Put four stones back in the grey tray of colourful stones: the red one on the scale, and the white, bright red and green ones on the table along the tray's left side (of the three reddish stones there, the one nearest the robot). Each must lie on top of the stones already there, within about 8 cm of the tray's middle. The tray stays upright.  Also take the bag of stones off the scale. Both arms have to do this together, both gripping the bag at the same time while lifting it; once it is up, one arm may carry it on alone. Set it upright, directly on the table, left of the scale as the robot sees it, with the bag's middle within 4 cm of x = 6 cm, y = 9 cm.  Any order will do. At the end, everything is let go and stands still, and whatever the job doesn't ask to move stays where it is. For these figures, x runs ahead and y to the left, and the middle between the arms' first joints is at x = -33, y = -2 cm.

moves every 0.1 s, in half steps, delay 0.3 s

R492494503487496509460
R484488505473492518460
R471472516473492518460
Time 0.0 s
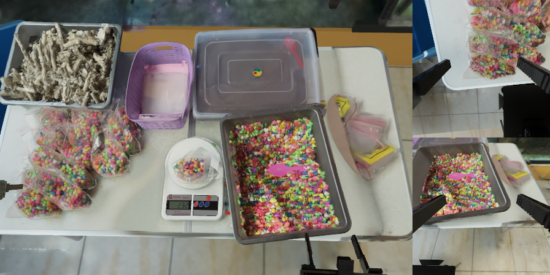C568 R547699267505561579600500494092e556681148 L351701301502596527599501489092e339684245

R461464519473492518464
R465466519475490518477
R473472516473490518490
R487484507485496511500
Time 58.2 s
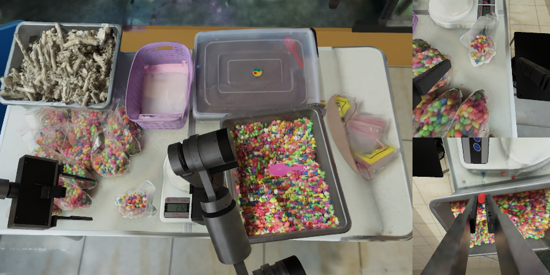C568 R490706292520598501504499600009e506668242 L405715293565576502502501400091e326686236

R596572542e564532499
R651606552498500498500e598544494
R631586533e582534491
R559536511e536516493
R510506503
hold
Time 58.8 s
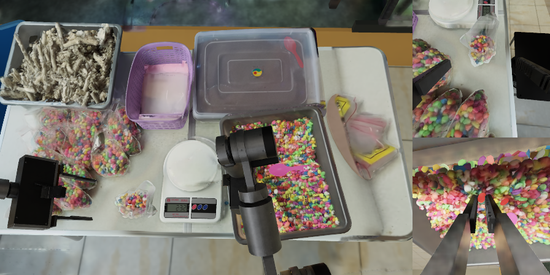C568 R516724300521598499504501600009e517673242 L405715293565576502502501400091e326686236

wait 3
R500502500
R500506500
R500506500
hold
R500506500
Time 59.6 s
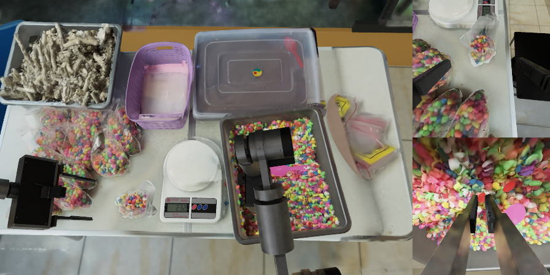C568 R517725301521598499504500600009e521675241 L405715293565576502502501400091e326686236

R500508500
R500508498
R500506500
R500500500
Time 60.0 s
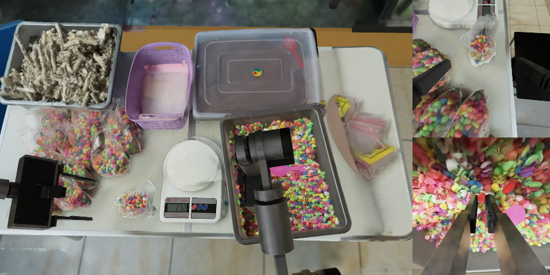C568 R517726301521598499504500600009e521675241 L405715293565576502502501400091e326686236

R500500500
hold
R500500500
R500498500
hold
R500500498500500500507
R500500498500500500507
hold
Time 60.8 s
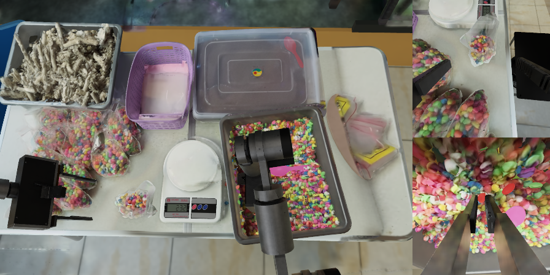C568 R517726301521598499504500600009e521675241 L405715293565576502502501400091e326686236

hold
hold
hold
R500480500
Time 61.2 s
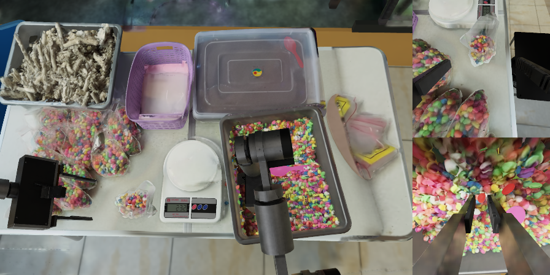C568 R517726301521598499504500600016e521675241 L405715293565576502502501400091e326686236

R500462500
R500434494500500500524
R499412486500500500524
R496422480500500500514
R496440472
R499468484
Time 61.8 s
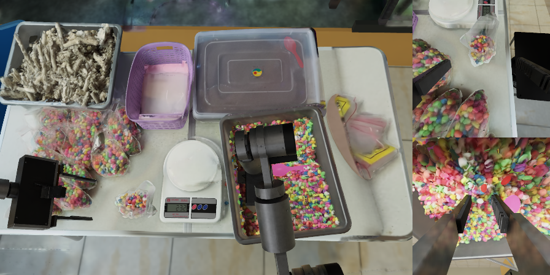C568 R517713299521598499504501600038e521672244 L405715293565576502502501400091e326686236

R500494498
hold
hold
hold
